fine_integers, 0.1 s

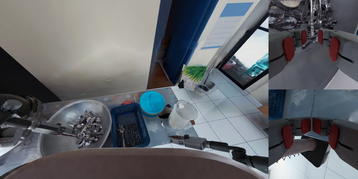R 260 -312 15, 28 66 -70, 29 -75 -59, 6. L 272 486 101, 0 -60 -80, -4 -80 60, 37. Base. Head 0 50. Camera 78 0 922, 63 0 -77, 0 -100 0
26007,-31216,1475,-23902,-2376,-4856,607,27188,48552,10128,24948,-462,165,3710,0,0,0,-1,8776

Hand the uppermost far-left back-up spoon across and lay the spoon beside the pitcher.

25965,-31285,1501,-23920,-2400,-4841,611,27173,48552,10121,24949,-461,172,3257,0,0,0,0,8780
